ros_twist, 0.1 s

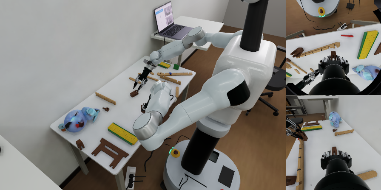R 639 -67 55, 18 69 -71, 97 -26 0, 47. L 454 96 74, 49 -10 -86, 19 98 0, 30. Camera -2 800 962, 41 -62 -67, -84 -55 0

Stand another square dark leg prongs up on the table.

right_twist: {linear: {x: 0.000, y: 0.000, z: 0.000}, angular: {x: 0.00, y: 0.00, z: 0.00}}
right_gripper: {position: 0.048}
left_twist: {linear: {x: -0.005, y: -0.007, z: -0.052}, angular: {x: 0.00, y: 0.00, z: 0.00}}
left_gripper: {position: 0.000}
